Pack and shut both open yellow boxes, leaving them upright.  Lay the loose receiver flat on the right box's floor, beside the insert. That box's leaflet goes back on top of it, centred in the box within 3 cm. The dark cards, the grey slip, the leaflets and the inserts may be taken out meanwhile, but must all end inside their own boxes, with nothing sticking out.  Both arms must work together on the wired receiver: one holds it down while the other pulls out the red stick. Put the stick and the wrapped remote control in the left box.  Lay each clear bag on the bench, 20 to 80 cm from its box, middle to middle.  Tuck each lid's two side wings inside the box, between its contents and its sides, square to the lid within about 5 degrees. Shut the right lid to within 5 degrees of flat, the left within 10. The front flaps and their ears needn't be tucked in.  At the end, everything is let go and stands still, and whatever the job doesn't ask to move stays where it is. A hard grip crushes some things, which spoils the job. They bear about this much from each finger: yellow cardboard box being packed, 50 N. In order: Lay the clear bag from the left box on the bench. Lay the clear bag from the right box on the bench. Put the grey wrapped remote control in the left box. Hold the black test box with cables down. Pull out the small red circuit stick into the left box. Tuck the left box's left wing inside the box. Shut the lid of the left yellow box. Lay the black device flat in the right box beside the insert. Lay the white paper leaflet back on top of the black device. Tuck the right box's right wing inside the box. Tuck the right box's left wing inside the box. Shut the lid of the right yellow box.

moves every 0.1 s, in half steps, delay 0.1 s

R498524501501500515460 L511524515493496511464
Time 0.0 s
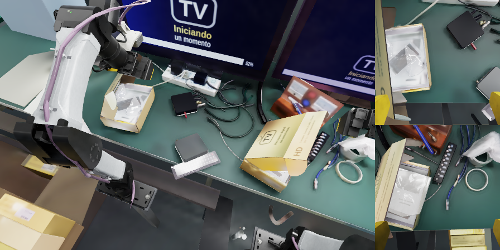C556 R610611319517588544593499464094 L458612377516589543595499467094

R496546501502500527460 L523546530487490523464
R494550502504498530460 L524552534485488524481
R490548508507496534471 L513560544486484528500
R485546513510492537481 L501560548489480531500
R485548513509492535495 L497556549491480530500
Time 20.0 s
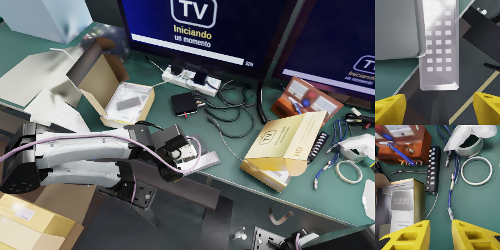C556 R627630305513575565575535444020 L488674323530595512537500407063

R460434551504456480500
R470448542510466484500
R471452541512468485500
R473452540515470487500
R473448547516468486500
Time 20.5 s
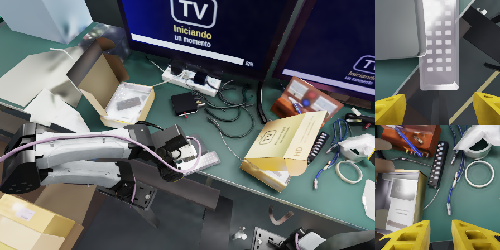C556 R623624308510580558585523453020 L488674323530595512537500407063

R475446546519470487500
R475448544520472489500
R475450544520472489500
R475450546520472489500
R475452546520472491500
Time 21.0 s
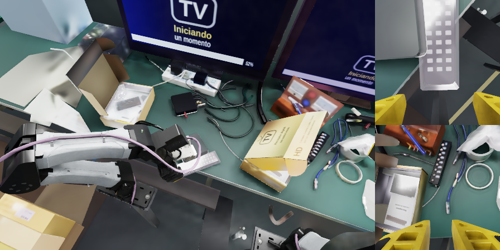C556 R621621310509582556589518458020 L488674323530595512537500407063

R478458543521474493500
R479462539523478494500
R479464539523478494500
R479462539526480496500
R479462539526480496500
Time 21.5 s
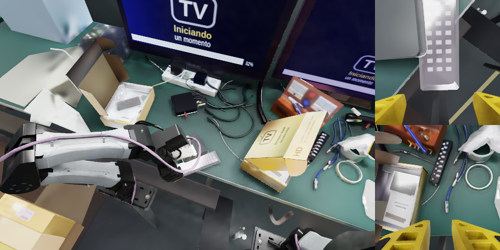C556 R621620311509584554590516460020 L488674323530595512537500407063

R481462538526480496500
R481462538526480496500
R484464533525484498500
R485470526521488499500
R485480518515492501500
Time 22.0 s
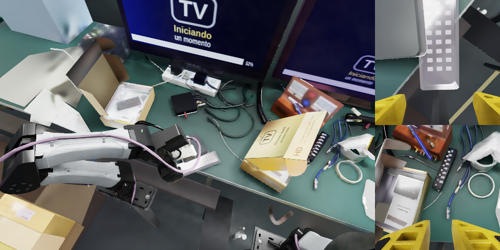C556 R620617314508580559593515467020 L488674323530595512537500407063

R489488512509494503500
R492496507506496504500
R497502503
R500504500
R501506497
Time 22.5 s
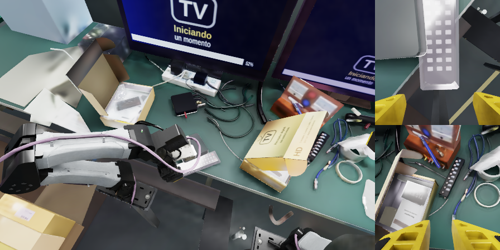C556 R618614316506576565594517471020 L488674323530595512537500407063

R503506497
R503506497
R503506497
R501506497
R501506497
R501506497
R502506499
R500506500 L509520503
R500506500 L516536505
R501504497 L517540507
R501504497 L521536508
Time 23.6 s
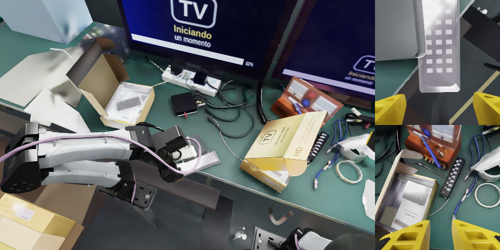C556 R618615316505576565594518472020 L488677323529595511537500407063

R499504498 L526528508504498492500
L528522510503498491500
L526518508504498492500
L521516508503498495500
L521514506503500495500
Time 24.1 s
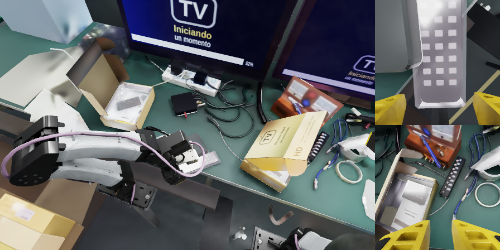C556 R618615316505576564594518471020 L490684324528595511537500407063

L517516507
L515518506
L515518506
L514512504
L511506503
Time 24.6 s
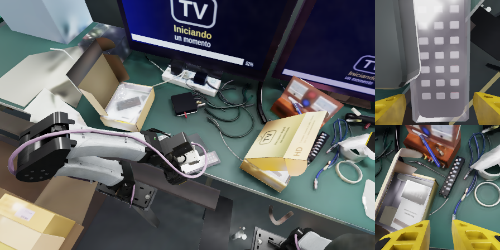C556 R618615316505577564594518471020 L492687324528595511537500407063

L509502501
L507504502
L504504501
L504504501
L504502501
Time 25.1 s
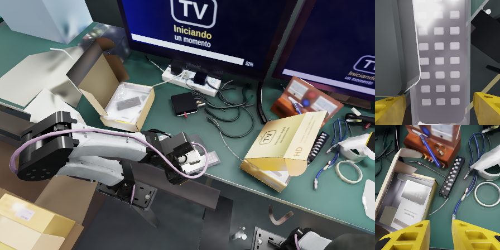C556 R618615316505577564594518471020 L493687325530595512537500407063

hold
hold
hold
L500500500500498500460
L498500501500498500460
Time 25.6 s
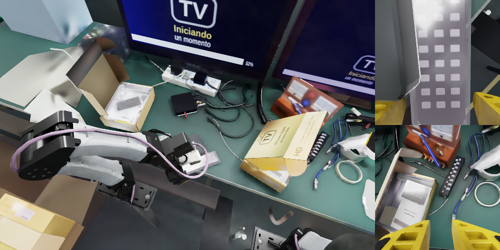C556 R618615316505577564594518471020 L493687325530595512537500407054

L498500501500498500460
L498500501500498500460
L498500501500498500460
L499500503500498500460
hold
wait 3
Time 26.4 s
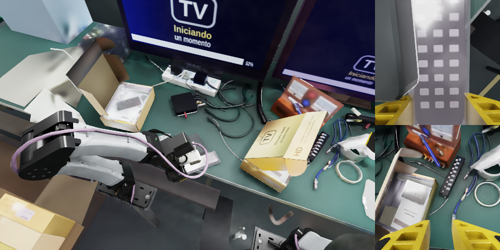C556 R618615316505577564594518471020 L493687325530595512537500407042

L506500485
L510500472
L515498461
L518496452
L520474453
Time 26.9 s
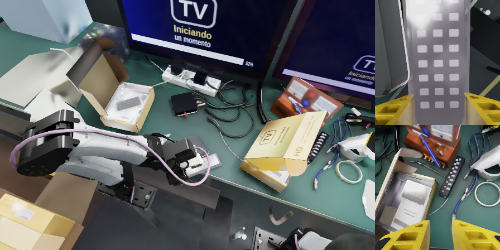C556 R618615316505577564594518471020 L494688321530595513537501407042

L521452455
L520412472
L518384492501494497490
L502398531503486503490
L482432559504480511490
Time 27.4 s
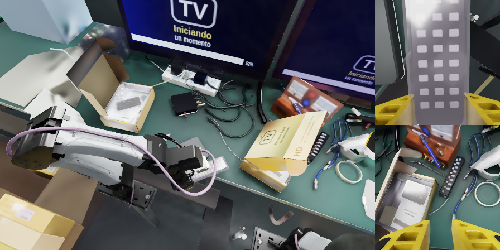C556 R618615316505577564594518471020 L499675314532594512537499407042

L465462579502476520490
L459474581503478522490
L467474578504482518490
L470474580504484513490
L479480558503492509490
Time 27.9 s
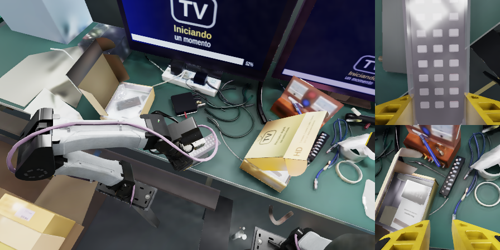C556 R618615316505577564594518471020 L494668330520596519556504417042

L474480555503492509490
L466480557505490509490
L456478571505484509490
L468480555506490506490
L464480552506492506490
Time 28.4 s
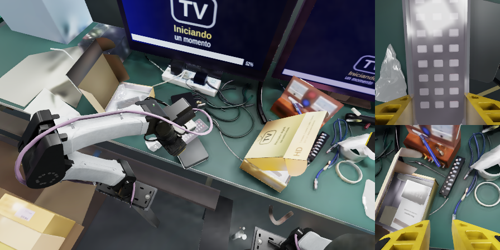C556 R618615316505577564594518471020 L486667342512597523568509427042

L456480552506490504490
L444478565506484504490
L459478549508490504490
L461476547508494504490
L453478549508492504490
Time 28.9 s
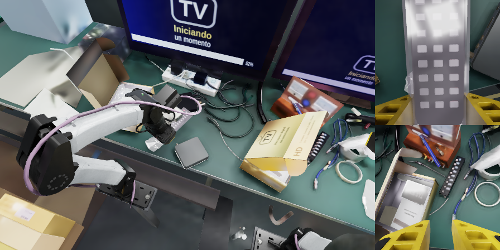C556 R618615316505577564594518471020 L476666352505596526577513437042

L440476560509486501490
L457478548509492501490
L461476549511494501490
L458474556511492501490
L442472568513486500490
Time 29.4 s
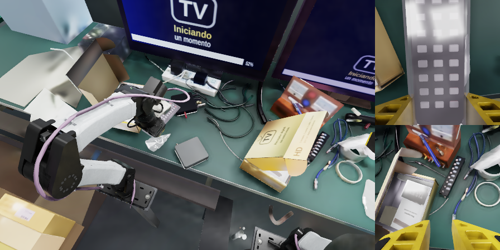C556 R618615316505577564594518471020 L465665359498596528584517448042

L459476556513492500490
L461476555513494500490
L454476557513492500490
L439476569513486500490
L456476559513492500490
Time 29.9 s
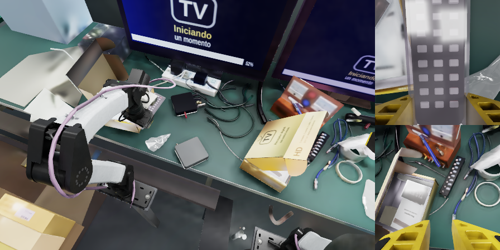C556 R618615316505577564594518471020 L453664367493595530590520461042

L461476559513494500490
L458476558513494500490
L451476561513490500490
L456476557513492500490
L473476547513498500490
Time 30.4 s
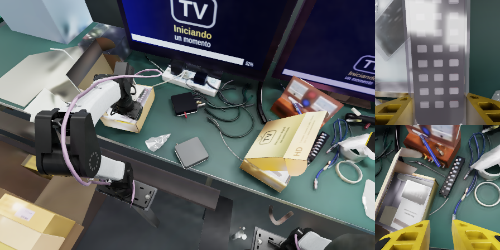C556 R618615316505577564594518471020 L442663375487594532594522473042

L485488539513500500490
L490498535511502501490
L491504530508502499490
L491510524506502500490
L492512520506502500490
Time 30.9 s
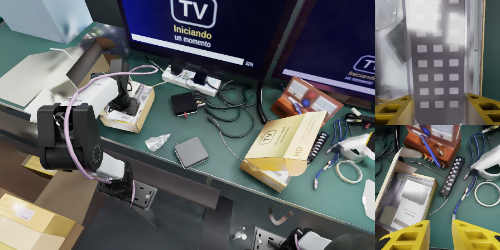C556 R618615316505577564594518471020 L438663379486593534594523477042

L493514517506502500490
L492512520
L492510520
L494504519504504501490
L497500516504504501490
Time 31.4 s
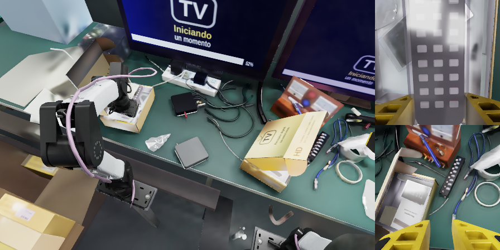C556 R618615316505577564594518471020 L437667380485592535595523478042

L500498513
L499498511
L499498511
L499498511
L499498509
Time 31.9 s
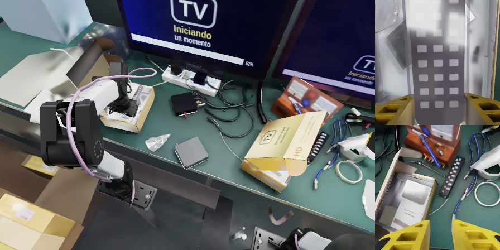C556 R618615316505577564594518471020 L437667381485592536595524478042

L500498506
L499498504
L501498504
hold
hold
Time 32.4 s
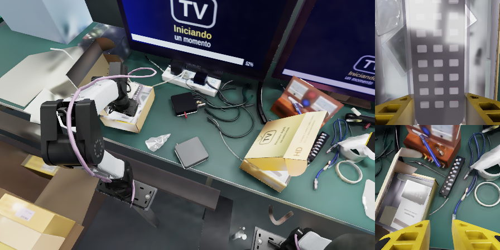C556 R618615316505577564594518471020 L436667382485592537594525477042

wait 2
L499508503501500497490
L497516503
L497526503
L499530498501500497490
L501528497
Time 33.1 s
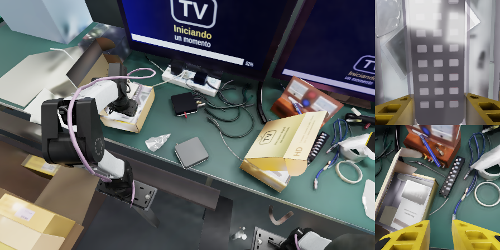C556 R618615316505577564594518471020 L436669382485592537594524478042

L499518498
L501516502
L500518500
L501522497
L501522496
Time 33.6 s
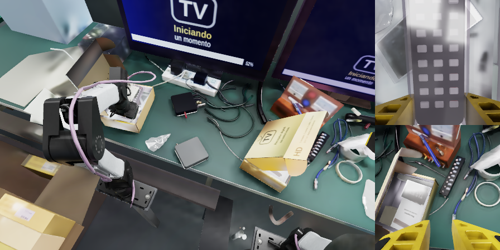C556 R618615316505577564594518471020 L436672383486591538595524478042

L501516497
L501510497
L499506498
L501506496
L501506496
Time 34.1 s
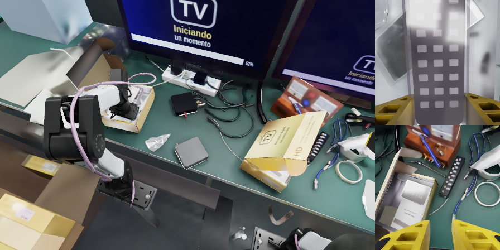C556 R618615316505577564594518471020 L436674383486591539595524478042

L500506494
L500506494
L501504496
hold
hold
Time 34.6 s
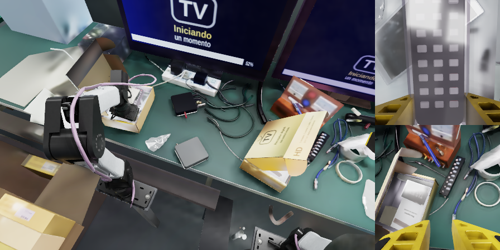C556 R618615316505577564594518471020 L436675382486592538595523478042

hold
R480500521501498502481 L500500500500500500514
R458502544501494502481 L500500500500500500509
R442504559503492503494 L500500500500500500508
R461502547
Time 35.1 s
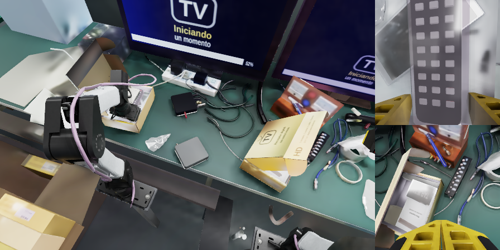C556 R613616319501577564595519475000 L436674382486591538595523478051

R469500546504502501500
R468500555504502499500
R452502566506498500500
R469502552
R474504555504504501500 L501482497
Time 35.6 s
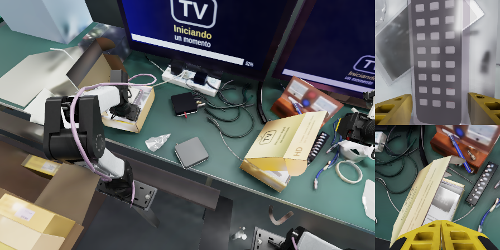C556 R601617329495576565596522482000 L436674382486591539595524478051

R470504563504502501500 L501464497
R455510574504498501500 L499444498
R471508560 L499444504
R474510561506502500500 L520452502506496498500
R469512565509502501500 L540464495505492496500
